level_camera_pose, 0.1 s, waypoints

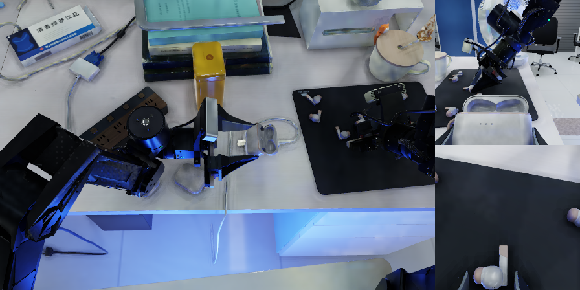R 332 673 378, -23 71 66, 95 1 31, 35. L 76 591 294, 100 -5 1, 1 -1 -100, 59. Camera 688, 2 90 44, 100 -3 0
R583668345477571566595501531035 L519648324600495501501499400059

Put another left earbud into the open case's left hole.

R583669345478572566595501531017 L519648323600496502502499400019
